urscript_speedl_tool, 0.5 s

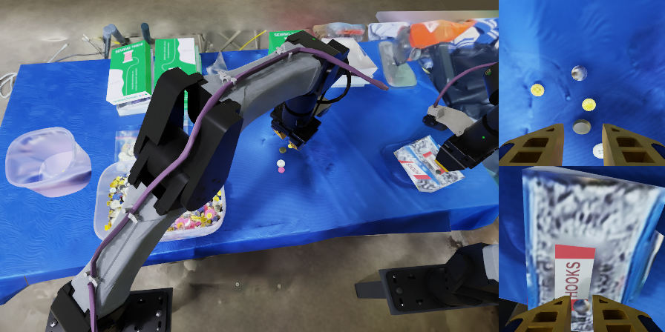R 451 488 263, 0 100 -2, 85 1 53, 10. L 118 515 332, 5 100 5, 73 0 -69, 23. Camera 552, 4 89 45, 100 -4 0

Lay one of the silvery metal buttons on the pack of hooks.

speedl(in_tool([0.000, 0.002, 0.001, -0.01, 0.00, 0.00]), a=5) # right
rq_move(255) # right
speedl(in_tool([-0.002, 0.000, 0.014, 0.00, -0.01, 0.00]), a=5) # left
rq_move(193) # left
